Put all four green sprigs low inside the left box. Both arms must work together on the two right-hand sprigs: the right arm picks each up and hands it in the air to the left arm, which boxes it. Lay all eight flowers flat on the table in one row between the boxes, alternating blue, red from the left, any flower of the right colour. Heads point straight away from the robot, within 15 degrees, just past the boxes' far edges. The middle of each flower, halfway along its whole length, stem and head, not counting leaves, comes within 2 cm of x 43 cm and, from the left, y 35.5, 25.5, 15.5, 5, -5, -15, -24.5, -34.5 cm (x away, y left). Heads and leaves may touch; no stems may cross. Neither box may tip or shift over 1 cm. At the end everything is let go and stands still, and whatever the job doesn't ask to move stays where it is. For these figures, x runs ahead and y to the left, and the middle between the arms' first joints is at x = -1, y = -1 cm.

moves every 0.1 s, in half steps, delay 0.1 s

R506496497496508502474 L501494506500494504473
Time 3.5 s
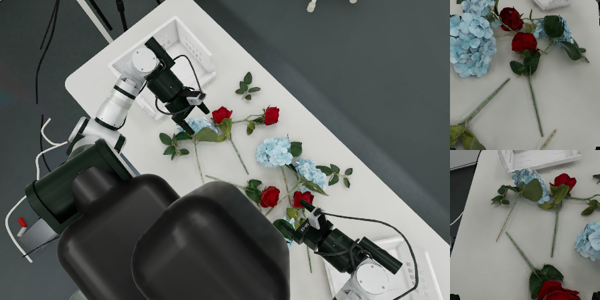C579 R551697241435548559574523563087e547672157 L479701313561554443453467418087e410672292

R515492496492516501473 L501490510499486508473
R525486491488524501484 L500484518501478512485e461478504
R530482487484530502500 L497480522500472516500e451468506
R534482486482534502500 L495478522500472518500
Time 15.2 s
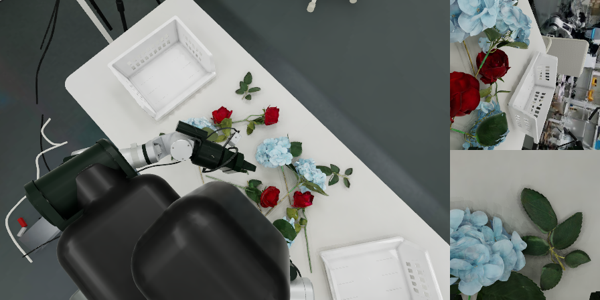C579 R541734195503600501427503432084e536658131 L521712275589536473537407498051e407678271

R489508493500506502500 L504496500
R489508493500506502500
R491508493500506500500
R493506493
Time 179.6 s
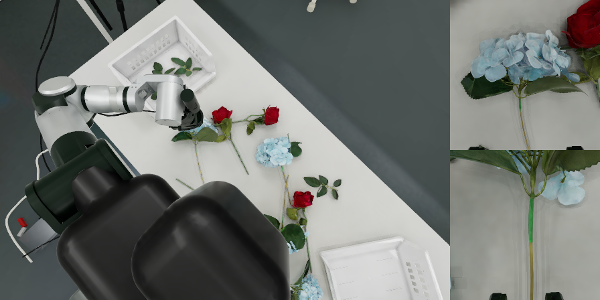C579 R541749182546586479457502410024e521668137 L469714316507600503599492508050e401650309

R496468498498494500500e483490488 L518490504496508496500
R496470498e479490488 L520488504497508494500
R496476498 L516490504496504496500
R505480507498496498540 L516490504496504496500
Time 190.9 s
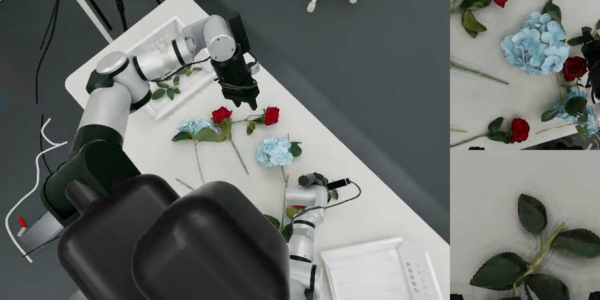C579 R601759262554583516529499404082e546675201 L517693324536584459579449464050e438647324

R502502504e509492505
R504502504e511492505
R510502503
R508504503
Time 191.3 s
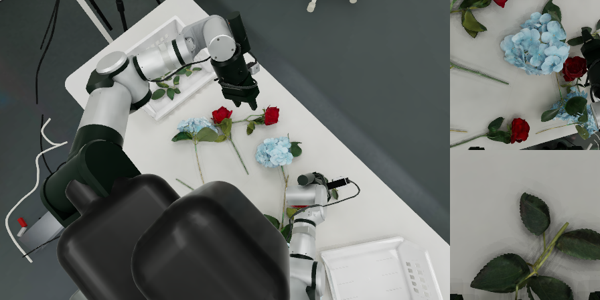C579 R601760263554583516529499404082e547674203 L517693324536584459579449464050e438647324

R504504502
R502504504
R504504504
R504502504
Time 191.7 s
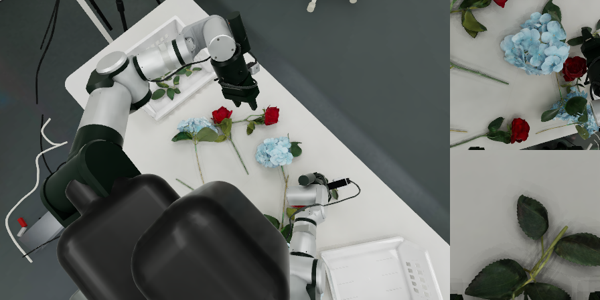C579 R602762263554583516529499404082e547674205 L517693324536584459579449464050e438647324

R504502504
R504502504
R502500504
R502498504
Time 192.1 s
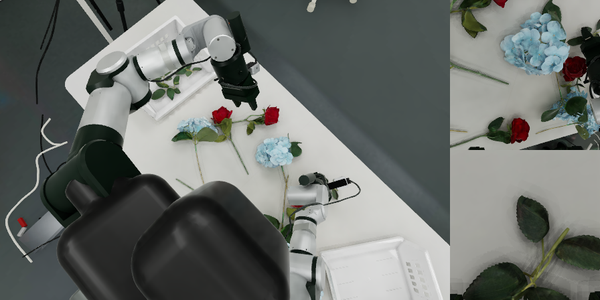C579 R603762263554583516529499404082e547673206 L517693324536584459579449464050e438647324

R502498504
R502498504
R500498504
hold
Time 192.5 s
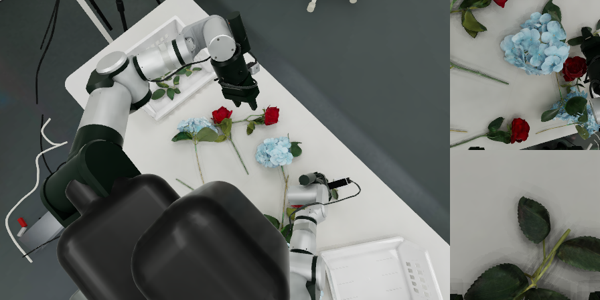C579 R603762263554583516529499404082e547673207 L517693324536584459579449464050e438647324

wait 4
R500502500
R500504502
R500504502
R500504502
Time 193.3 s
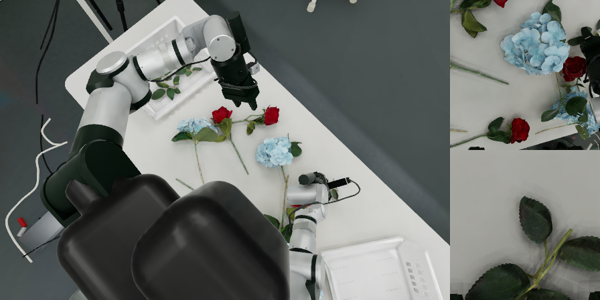C579 R603763264554583516529499404082e547673207 L517693324536584459579449464050e438647324

R502504500
R502504500
R500504500502500502500
R500504500
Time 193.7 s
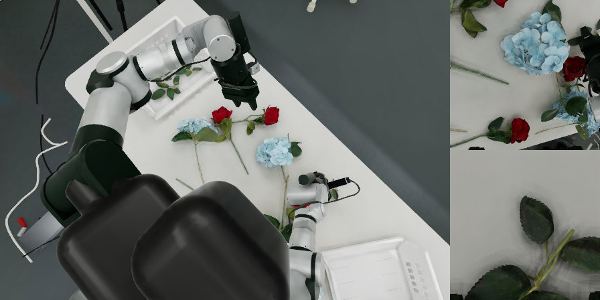C579 R603763264554583516529500404082e546672208 L517693324536584459579449464050e438647324

R500504500
R500500500
R500500500
hold
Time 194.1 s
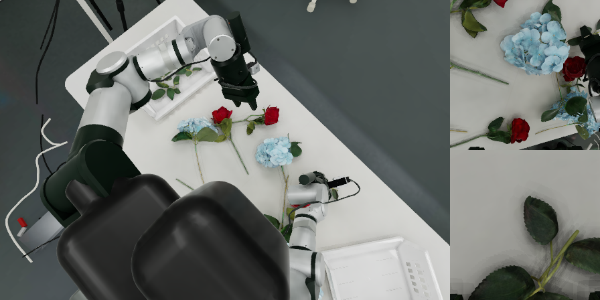C579 R603763265553583517530501405082e547672209 L517693324536584459579449464050e438647324

R500502496
hold
hold
R500500498500500500460
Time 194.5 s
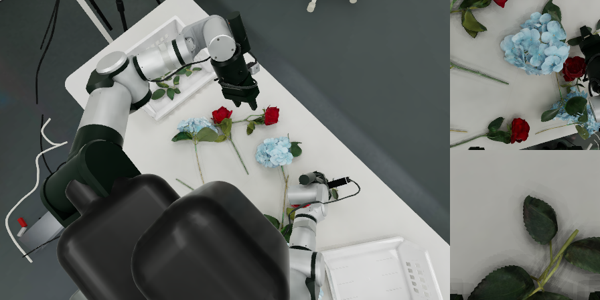C579 R603764264553583517530501404082e547672209 L517693324536584459579449464050e438647324

R500500498500500500460
R494482497500500500460
R489464493498500500460
R485448492500500500460
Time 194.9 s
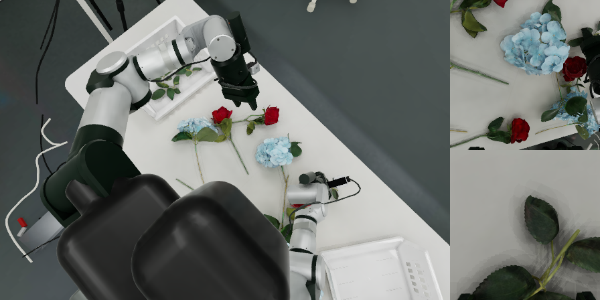C579 R602761264553583517530500404065e547673205 L517693324536584459579449464050e438647324

R481442492502500500460
R485450492
R487460494
R492478497
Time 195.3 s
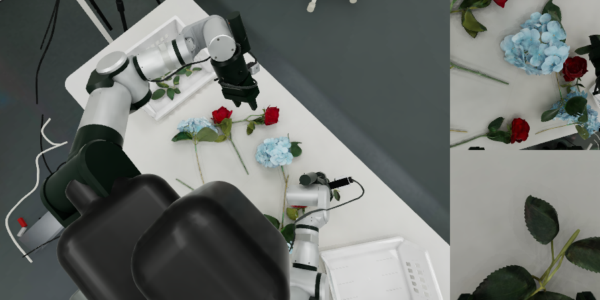C579 R599750263553583517530501404065e549675196 L517693324536584459579449464050e438647324

R498494498
R500500496
R500500496
R500500496
R500502496
hold
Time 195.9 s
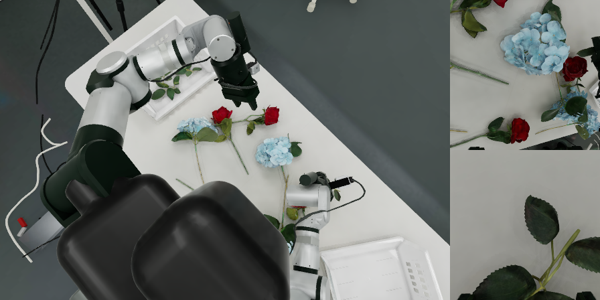C579 R598748263553583518530501405065e550675194 L517693324536584459579449464050e438647324

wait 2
R494482503504494502490
R487466507509490507490
R483468510511492507490
R479480512509494505490
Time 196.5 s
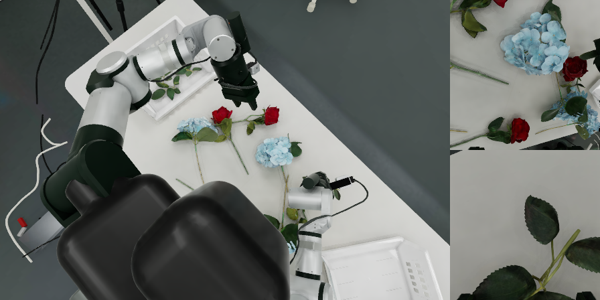C579 R596744264550584523534506406065e551675190 L517693324536584459579449464050e438647324

R474486513507494505490
R477486511507494505490
R477486511507494505490
R477488511507492505490
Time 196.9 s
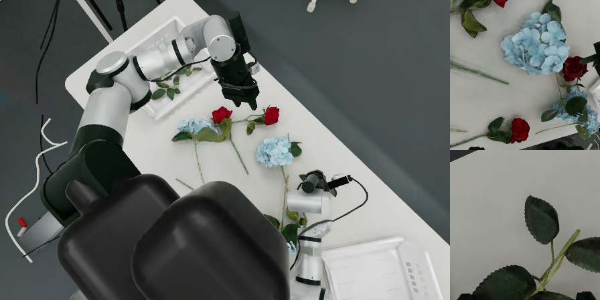C579 R591741266546584530537512408065e551675187 L517693324536584459579449464050e438647324

R482490512505494505490
R482488512507494505490
R478486516507494505490
R476486515507494505490
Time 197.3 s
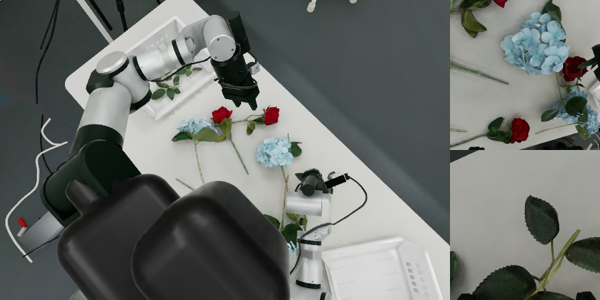C579 R586739268541584536541518411065e551675184 L517693324536584459579449464050e438647324

R474486517509494505490
R476488515509494505490
R476488515507492505490
R476486515507492505490
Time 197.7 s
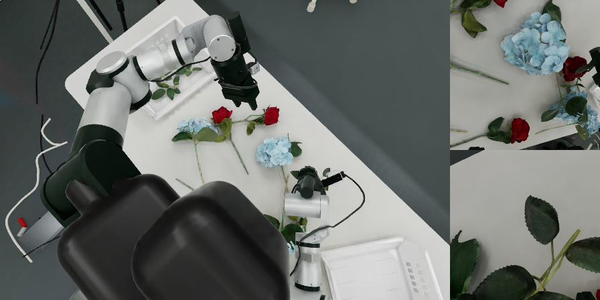C579 R582737271536584541543524413065e551676183 L517693324536584459579449464050e438647324

R485490510506496503490e491506495
R483492510506496503490e489506495
R478490514508494503490
R474486517509494505490
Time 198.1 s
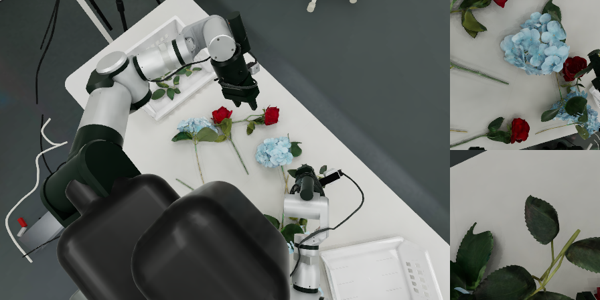C579 R579735273533583545546528416065e550676182 L517693324536584459579449464050e438647324

R474486517509494505490
R474486515507492505490
R474488515507492505490
R474488515509494505490
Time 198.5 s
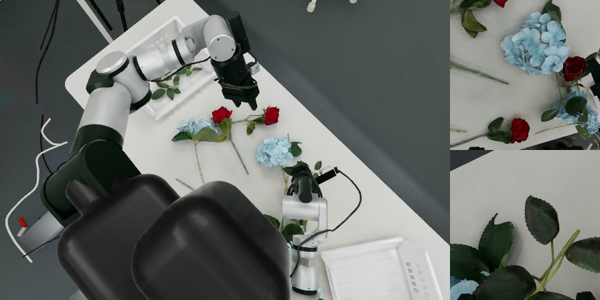C579 R574732275528582551548534419065e549677181 L517693324536584459579449464050e438647324

R483492510506496503490
R483492510506496503490
R476488513507494505490
R472488515507492505490
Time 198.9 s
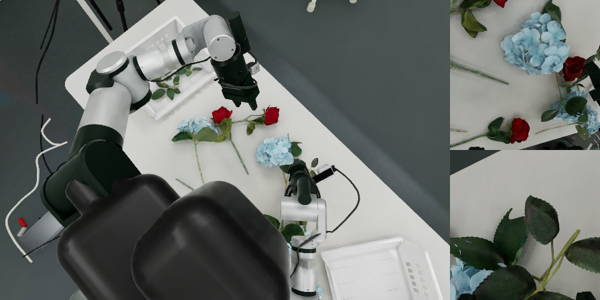C579 R570731277524580555550539422065e549677180 L517693324536584459579449464050e438647324

R472488515507492505490
R472486515507492505490
R474486515507492505490
R474486515509494505490
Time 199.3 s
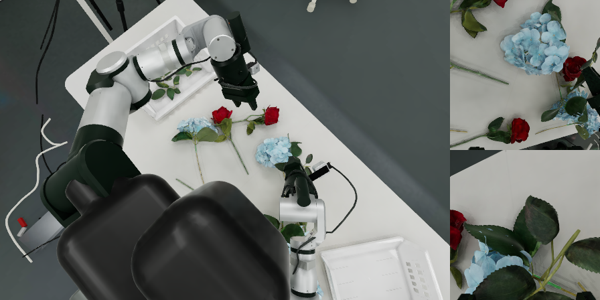C579 R564728280517578560552545427065e548677179 L517693324536584459579449464050e438647324

R483492510506496503490e490506499
R481494510506496503490
R476488513507494505490
R472486517507494507490
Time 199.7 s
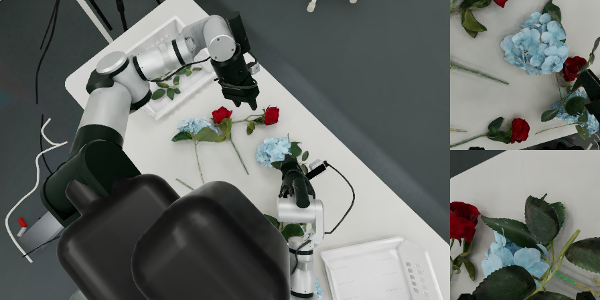C579 R560726282513576564553549431065e547677179 L517693324536584459579449464050e438647324

R474484517509494505490
R472484517509492505490
R472486515507492505490
R472488515507494505490
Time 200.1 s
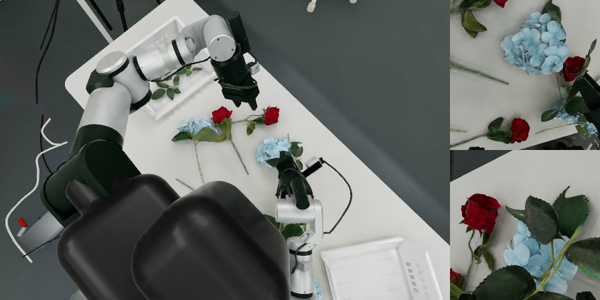C579 R556724284508573568554554435065e547678179 L517693324536584459579449464050e438647324

R482490512506496503490
R480490512506494503490
R476488513507494505490
R472484517509494505490
